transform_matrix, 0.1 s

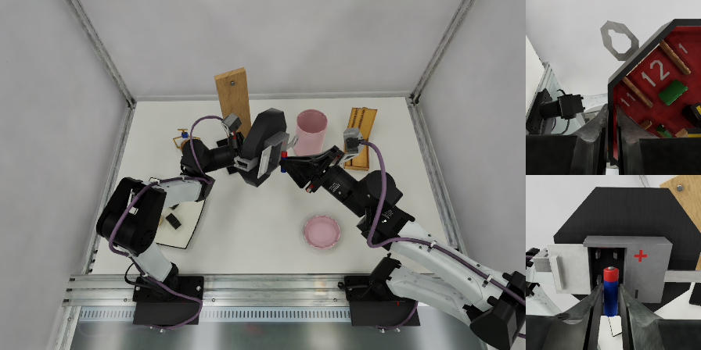R 210 -37 380, 62 75 25, 72 -41 -56, 14. L 277 10 284, 15 -97 17, -13 15 98, 5. Camera -160 2 970, 49 3 -87, 0 -100 -3
right matrix: 0.311 0.723 0.617 0.210 -0.526 -0.409 0.745 -0.037 0.791 -0.556 0.253 0.380; gripper: 0.014
left matrix: 0.980 -0.130 0.153 0.277 0.173 0.154 -0.973 0.010 0.103 0.979 0.173 0.284; gripper: 0.005

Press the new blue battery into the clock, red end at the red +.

right matrix: 0.297 0.728 0.618 0.212 -0.543 -0.403 0.737 -0.028 0.785 -0.555 0.276 0.384; gripper: 0.000
left matrix: 0.979 -0.131 0.155 0.277 0.174 0.154 -0.973 0.010 0.103 0.979 0.174 0.284; gripper: 0.000
